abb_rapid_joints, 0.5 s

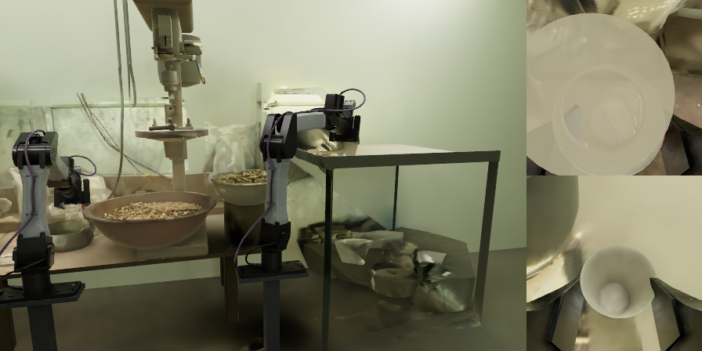R joints -53 93 95 -14 -4 -1, 318 -713 364, 66 -73 -20, -74 -67 0, 63. L joints 5 111 72 12 0 -1, 540 368 109, 88 8 -46, 10 -99 2, 73. Camera -976 -91 474, 96 -20 -18, -21 -98 -1
T_ROB_R: MoveAbsJ [-52.5,92.5,94.9,-14.1,-4.2,-0.9], vmax, fine, tool0;
T_ROB_R: g_MoveTo 63.2;
T_ROB_L: MoveAbsJ [5.0,111.1,71.7,12.0,-0.1,-1.4], vmax, fine, tool0;
T_ROB_L: g_MoveTo 72.8;

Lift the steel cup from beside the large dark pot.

T_ROB_R: MoveAbsJ [-52.5,93.0,97.8,-16.7,-4.1,-0.8], vmax, fine, tool0;
T_ROB_R: g_MoveTo 22.7;
T_ROB_L: MoveAbsJ [5.2,111.2,71.8,11.7,0.2,-1.7], vmax, fine, tool0;
T_ROB_L: g_MoveTo 87.0;
